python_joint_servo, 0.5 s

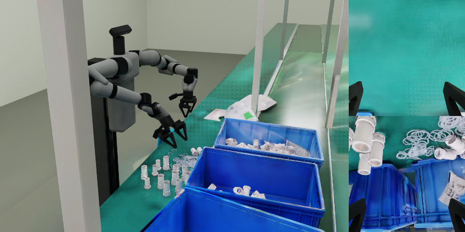R joints -17 95 -37 -147 -77 -6 -49, 404 -248 152, 61 -11 -78, 22 97 4, 89. L joints -4 73 -7 -142 -25 -49 -92, 309 176 140, 1 -1 -100, -1 100 -1, 89. Camera 894 -1727 848, -31 89 -34, 94 33 0
right.servo_j([-0.291, 1.663, -0.642, -2.563, -1.348, -0.112, -0.860])
right.gripper.move(0.089)
left.servo_j([-0.065, 1.271, -0.120, -2.477, -0.431, -0.862, -1.602])
left.gripper.move(0.089)

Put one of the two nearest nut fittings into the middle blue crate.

right.servo_j([-0.439, 1.734, -1.015, -2.582, -1.590, -0.030, -0.772])
